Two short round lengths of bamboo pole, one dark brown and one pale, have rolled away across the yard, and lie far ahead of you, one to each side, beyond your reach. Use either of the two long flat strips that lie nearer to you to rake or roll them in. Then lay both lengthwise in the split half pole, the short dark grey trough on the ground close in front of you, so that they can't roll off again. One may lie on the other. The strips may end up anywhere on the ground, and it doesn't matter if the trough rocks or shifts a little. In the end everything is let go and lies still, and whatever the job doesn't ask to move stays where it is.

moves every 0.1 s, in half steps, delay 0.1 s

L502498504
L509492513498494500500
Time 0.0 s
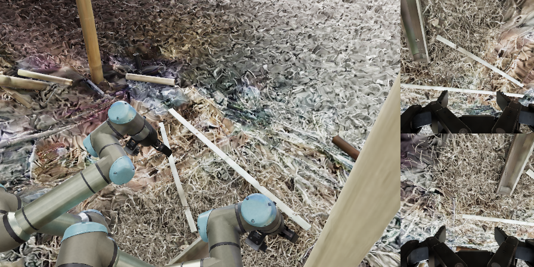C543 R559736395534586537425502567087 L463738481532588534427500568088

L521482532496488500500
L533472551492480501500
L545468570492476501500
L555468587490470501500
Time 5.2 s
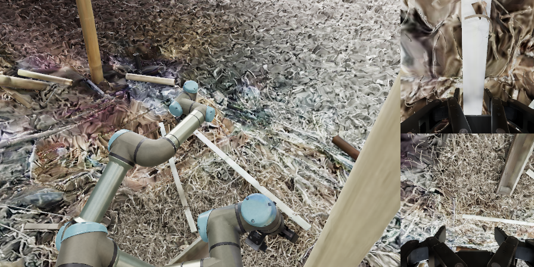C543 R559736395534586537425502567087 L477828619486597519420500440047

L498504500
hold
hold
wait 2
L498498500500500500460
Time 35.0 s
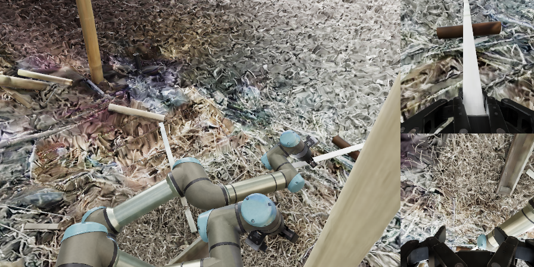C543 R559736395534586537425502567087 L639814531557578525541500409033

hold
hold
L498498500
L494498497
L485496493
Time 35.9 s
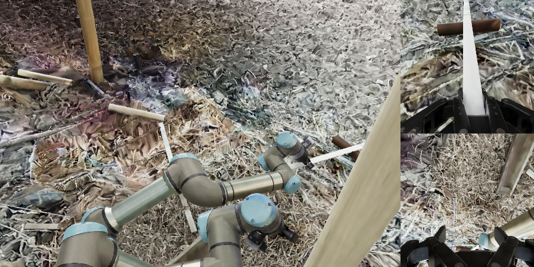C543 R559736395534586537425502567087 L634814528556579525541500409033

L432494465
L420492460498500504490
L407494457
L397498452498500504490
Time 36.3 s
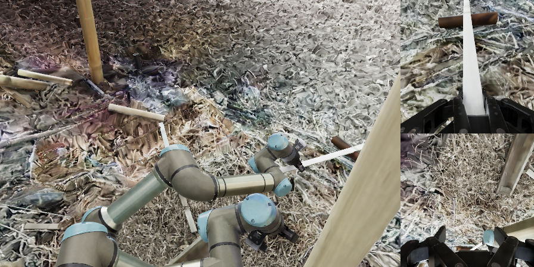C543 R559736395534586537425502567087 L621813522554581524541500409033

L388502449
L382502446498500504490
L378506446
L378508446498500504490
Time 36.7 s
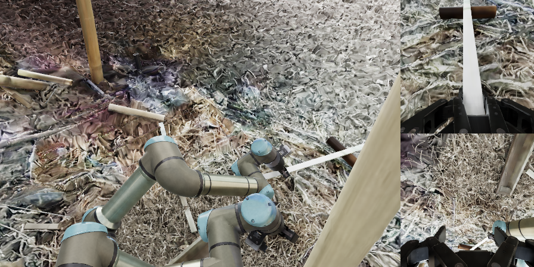C543 R559736395534586537425502567087 L600813512552582523541500409033

L380510448
L388510451498500504490
L399510458
L418508466
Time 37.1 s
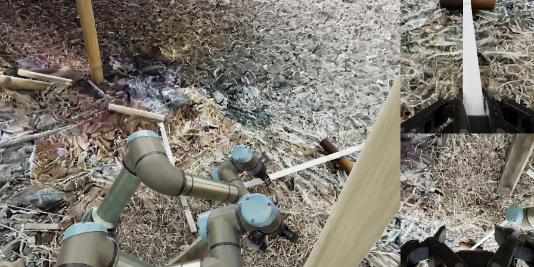C543 R559736395534586537425502567087 L578815503551583523541500409033

L437506474
L462504484
L483502492
L496502496
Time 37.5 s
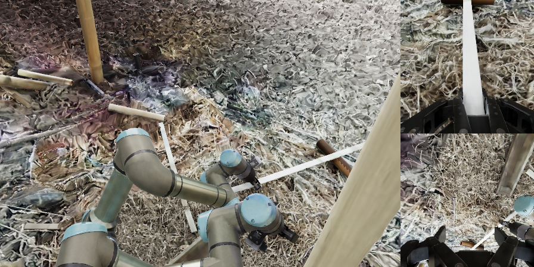C543 R559736395534586537425502567087 L568816499551583523540500409033

hold
hold
hold
hold
L487494493498498502490
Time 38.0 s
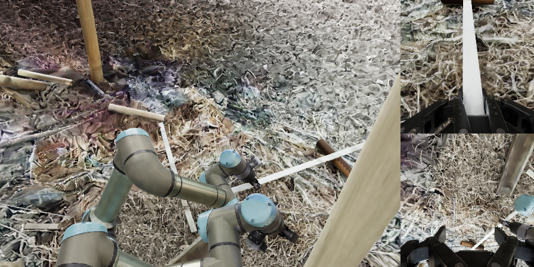C543 R559736395534586537425502567087 L568816499551583523541500409033

L449480473497500506490
L392464447495500511490
L337456420493500515490
L297462404492500519490
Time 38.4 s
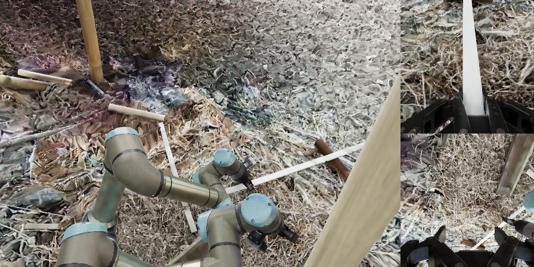C543 R559736395534586537425502567087 L555812492547586521541500409033

L275478398490500521490
L271500401490500521490
L290518411492500517490
L330526429493500515490
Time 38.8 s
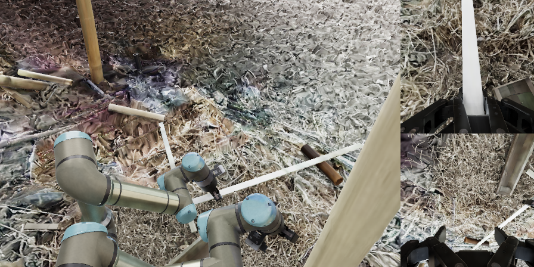C543 R559736395534586537425502567087 L515809474535592516541500409033

L391522455497500508490
L452512479
L487506495
hold
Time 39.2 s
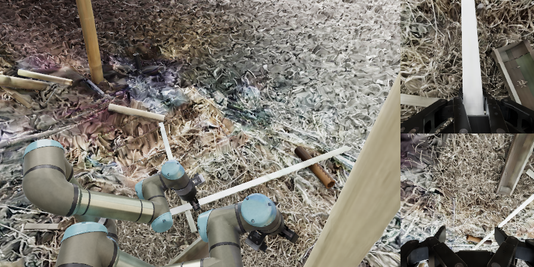C543 R559736395534586537425502567087 L497812467531594514541500409033

hold
hold
hold
L500492502507500487490
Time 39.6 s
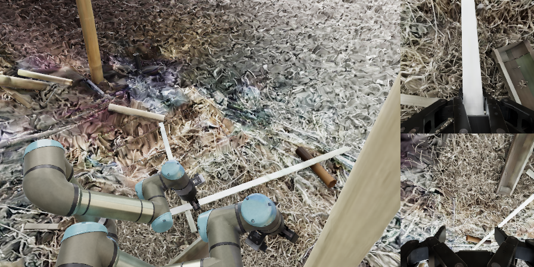C543 R559736395534586537425502567087 L497812467531594514541500409033

L502482502511500473490
L502474502516500462490
L504474502516500460490
L502474502518500462490
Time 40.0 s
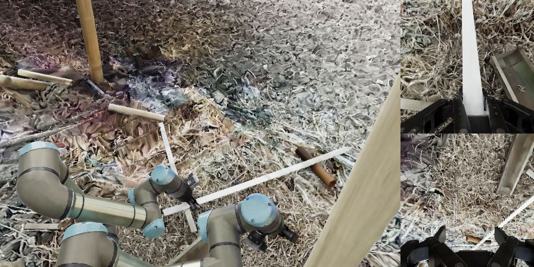C543 R559736395534586537425502567087 L497809467546587520541500409033

L504474502518500462490
L504472500518500462490
L504474500516500460490
L508456503516500462490
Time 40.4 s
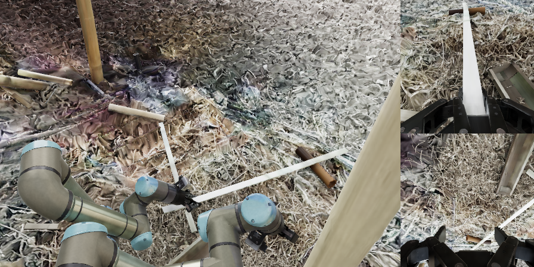C543 R559736395534586537425502567087 L498804467565570529541500409033

L517440508516500464490
L529410513512500475490
L538398516507500487490
L527424513
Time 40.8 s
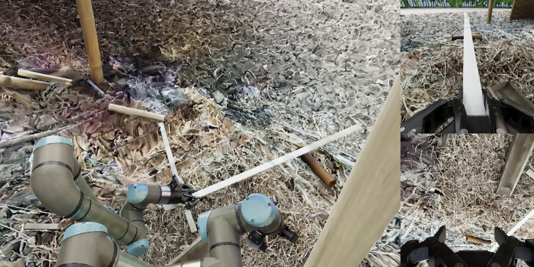C543 R559736395534586537425502567087 L501793469577553535541500409033

L513468505
hold
hold
hold
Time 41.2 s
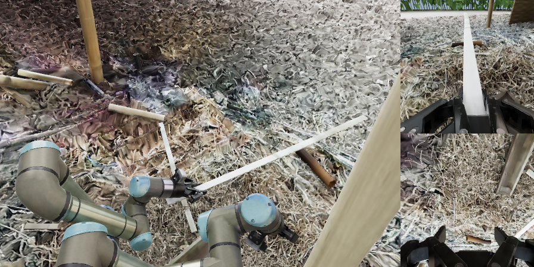C543 R559736395534586537425502567087 L504786470578552535541501409033

hold
L508496503
L529490509
L560482520
L594476531498500502490
L621474544
L646476554
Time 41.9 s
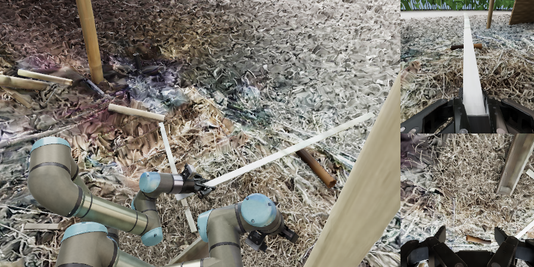C543 R559736395534586537425502567087 L516783474577553535541500409033

L663484564498502502490
L678496570498502504490
L683510580
L686528586498500504490
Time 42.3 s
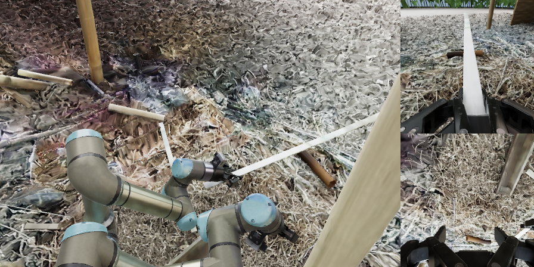C543 R559736395534586537425502567087 L546780485577554534540500408033

L682542590498502504490
L674556589
L658568589498502504490
L641576584
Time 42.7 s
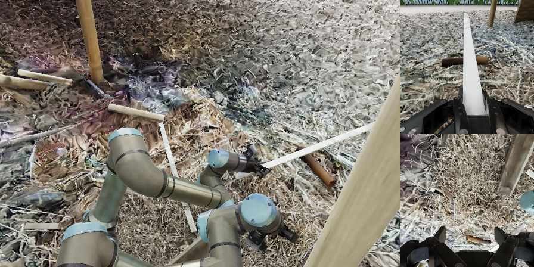C543 R559736395534586537425502567087 L579788501576556532539500408033

L621578578498500504490
L599576566
L576568555498500504490
L556554541
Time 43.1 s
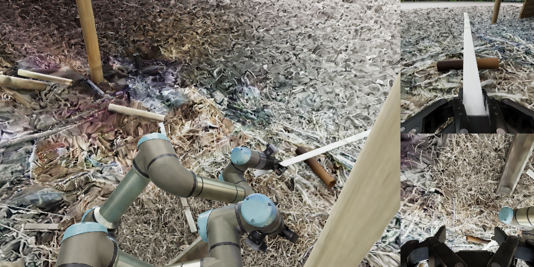C543 R559736395534586537425502567087 L600802514575558532539500408033

L533534527
L513516513
L503504506
hold
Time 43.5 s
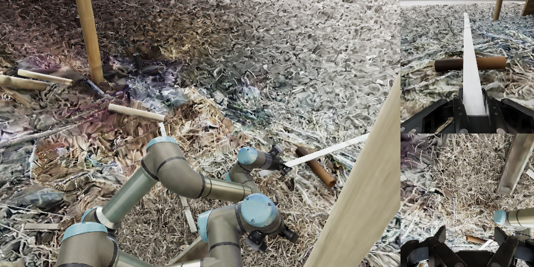C543 R559736395534586537425502567087 L606807519574559532539500408033

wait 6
L498506498498502504490
L494520499495502513490
L488536497490500523490
L483540496487498529490
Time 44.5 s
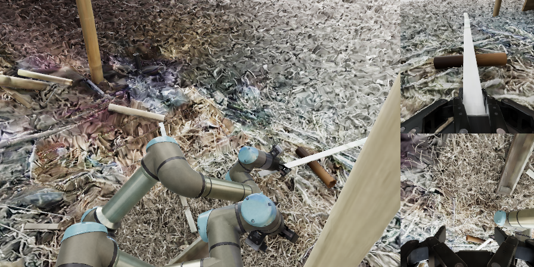C543 R559736395534586537425502567087 L605810519571564530538500408033

L479536492487500529490
L483524494492500521490
L492510497497500510490
L498500498
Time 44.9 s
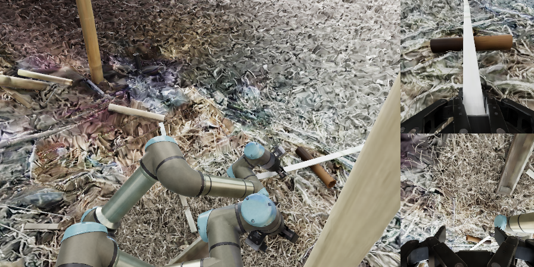C543 R559736395534586537425502567087 L602817518560576525539500408033

L500496498
hold
hold
hold
L489496493
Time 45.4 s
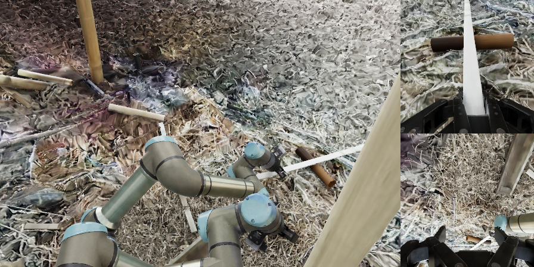C543 R559736395534586537425502567087 L602817518559576525539500408033

L458494480498500502490
L414492463497500506490
L370492445495500511490
L342494434493500513490
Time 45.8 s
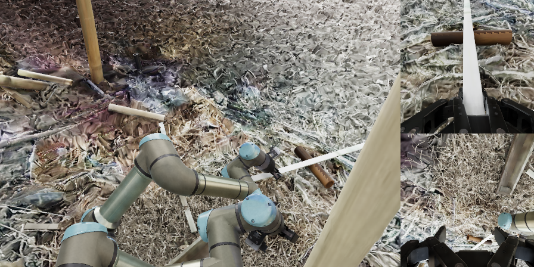C543 R559736395534586537425502567087 L592815513557578525539500408033

L328500427493500513490
L334506430495500513490
L357508442497500510490
L406506461497500506490
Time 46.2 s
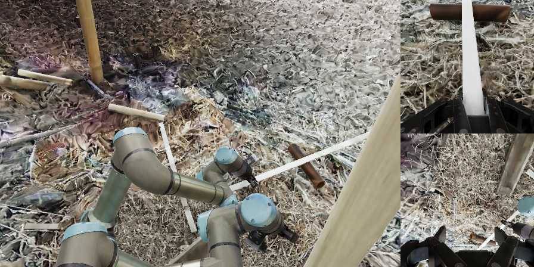C543 R559736395534586537425502567087 L562815501551583522539500408033

L456504480
L489502495
hold
hold
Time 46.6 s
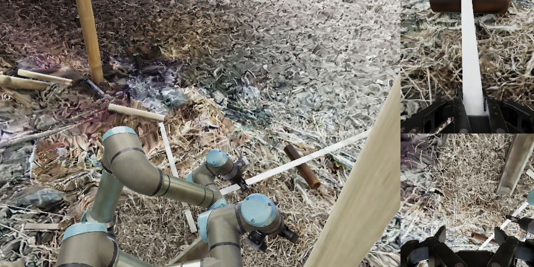C543 R559736395534586537425502567087 L553816497549584521539500408033

hold
L479494492500500502490
L427482471497500508490
L357470440494500517490
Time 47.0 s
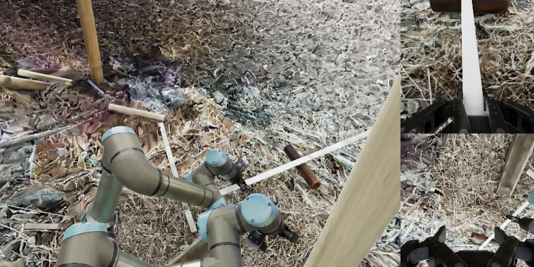C543 R559736395534586537425502567087 L551816496549585520539500408033

L305470417492500521490
L284484407492500523490
L304500415492502519490
L363506439493502515490
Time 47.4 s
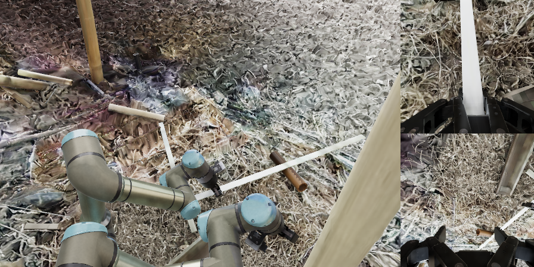C543 R559736395534586537425502567087 L517811482537591516539500408033

L437506472497500506490
L483502494
hold
hold
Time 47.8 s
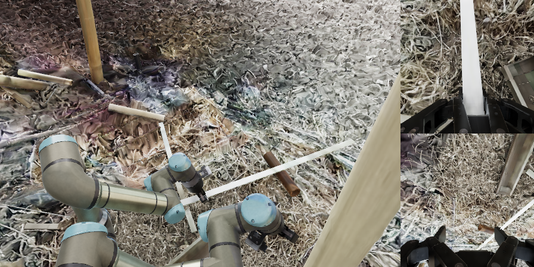C543 R559736395534586537425502567087 L505812477534593514539500408033

hold
L500494498505502487490
L502484500511502473490
L502476500516502462490
L502474502516500462490
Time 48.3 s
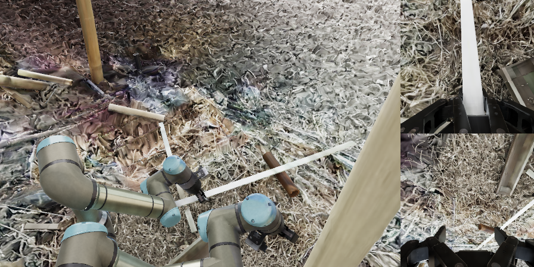C543 R559736395534586537425502567087 L505810477543588518538500408033

L502476500516500462490
L502476500516500462490
L502476500514500462490
L502474502514500464490
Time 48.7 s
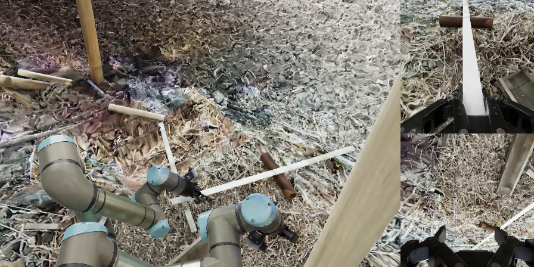C543 R559736395534586537425502567087 L505806477563573526538500408033

L511456505514500464490
L517438508515500466490
L529412511510500477490
L536400514505500487490
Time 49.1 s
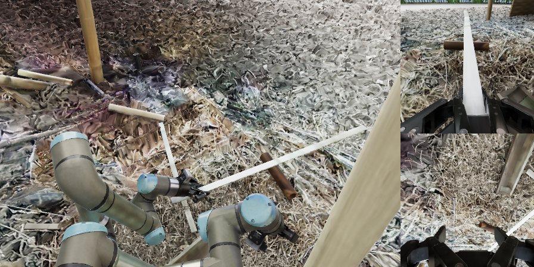C543 R559736395534586537425502567087 L508797478577555532538500408033

L527426511
L513468505
hold
hold
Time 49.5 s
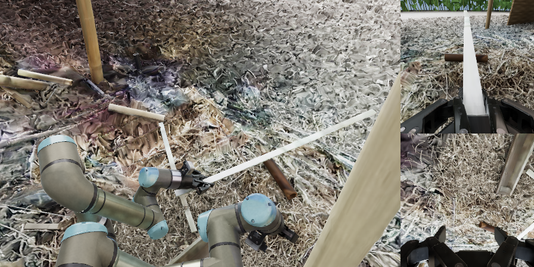C543 R559736395534586537425502567087 L512786479579552533538500408033

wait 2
L506500519500496500490
L521504572498484502490
L537510649496466504490
L540524719495450507490
L527542763495442509490
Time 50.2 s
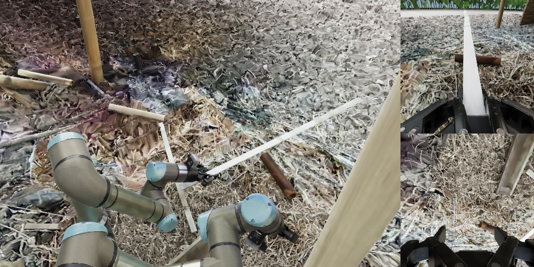C543 R559736395534586537425502567087 L516787496573554542550499414033

L502558777493440509490
L478568762495444507490
L464566717494452505490
L468550642498468502490
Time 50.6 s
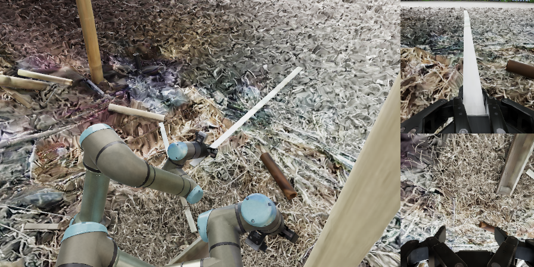C543 R559736395534586537425502567087 L516798544551558563578500437033

L482524564498486502490
L495506515
hold
L500494502
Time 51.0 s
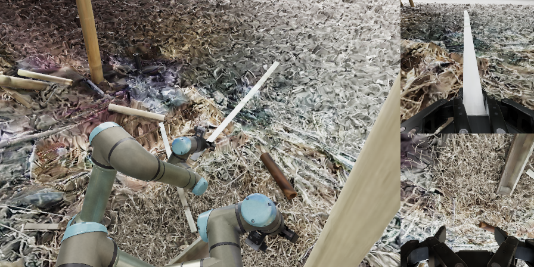C543 R559736395534586537425502567087 L513803556544560567584500445033

L500496502
hold
hold
hold
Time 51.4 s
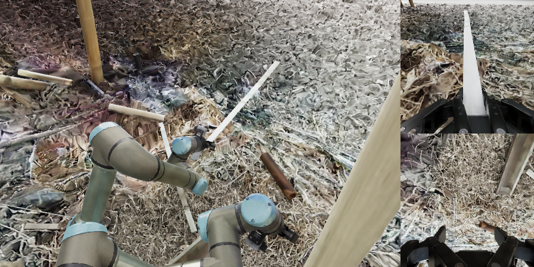C543 R559736395534586537425502567087 L513802557544560567584500445033

L495528492492500505490
L483588474476500517490
L467642451460500526490
L465634449462500524490
L479574470479500512490
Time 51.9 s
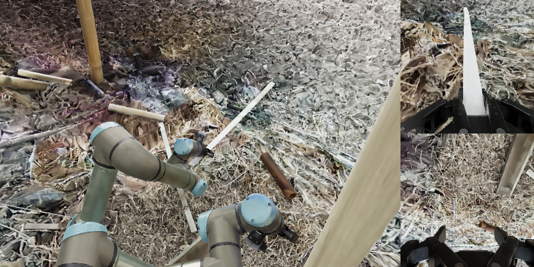C543 R559736395534586537425502567087 L510818551537573557583500445033

L493524491494500505490
L498506498
L498504498
L500504498
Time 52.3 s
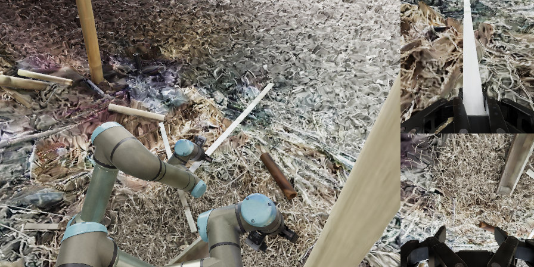C543 R559736395534586537425502567087 L508823549535578553584500445033

L500504498
L500504498
L500504498
L500504498
L500504498500500500538
L500504498500500500538
L500502498500500500538
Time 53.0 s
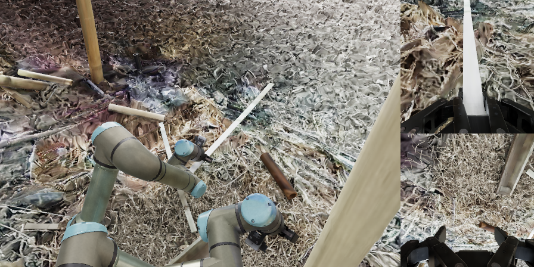C543 R559736395534586537425502567087 L508824549535578553583500445037

L500500500500500500528
L498458500494502503516
L496418500491502507500
L491388509483512512500
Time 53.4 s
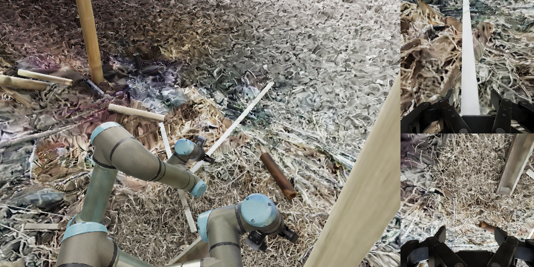C543 R559736395534586537425502567087 L508821549534579551583500444070

L484398516482518516500
L478408520478526518500
L476416519478524518500
L476418521478526518500
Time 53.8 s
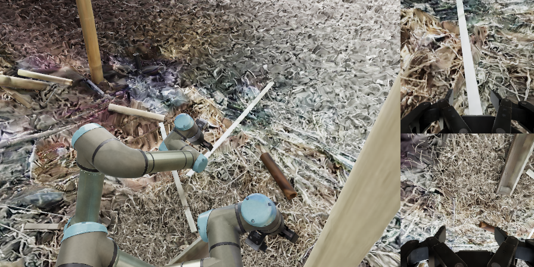C543 R559736395534586537425502567087 L505803551530588537576501435070

L476418521478524518500
L485446514487516511500
L493478507494506505500
hold
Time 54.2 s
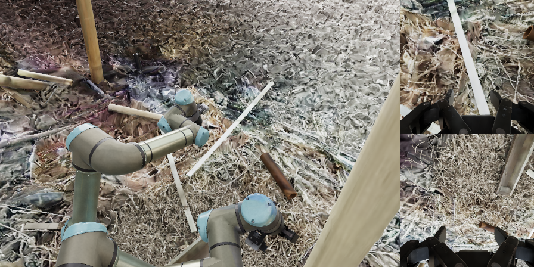C543 R559736395534586537425502567087 L502791554525594522567500426070

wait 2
L498500504
L494498517500504502500
L487498533500510502500
L477496553502516504500
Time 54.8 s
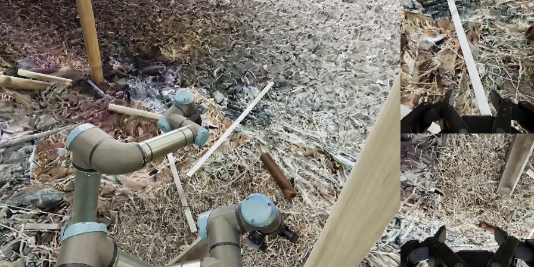C543 R559736395534586537425502567087 L501791556525594522566500425070

L469496569502518504500
L458494585503522506500
L449496596503526506500
L436498605503530506500
